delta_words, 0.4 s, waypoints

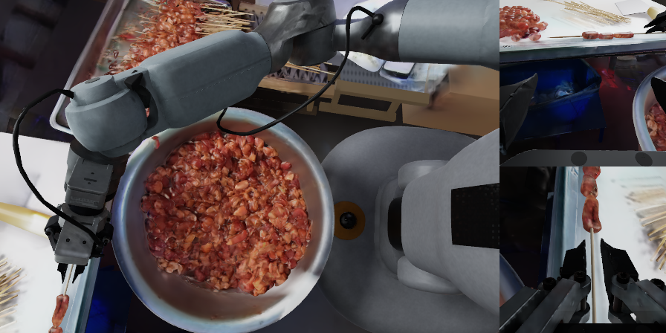R -296 552 -85, -38 51 -77, -89 -43 16, 12. L -101 507 -302, -92 25 31, 32 0 95, 92. Camera 1076, 0 98 18, 100 0 0

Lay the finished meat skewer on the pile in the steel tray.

R left 8 down 14 tipaway 0 close 1
